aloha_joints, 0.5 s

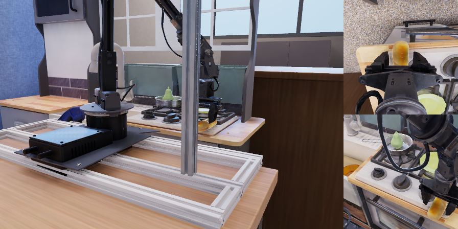R joints -32 3 42 2 44 -30, 211 -126 35, 1 -1 -100, 5 100 -1, 47. Camera -412 -408 191, 84 50 -21, 52 -86 0
[-0.553, 0.055, 0.726, 0.029, 0.766, -0.528, 0.83]

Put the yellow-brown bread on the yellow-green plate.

[-0.550, 0.107, 0.740, 0.022, 0.709, -0.524, 0.83]
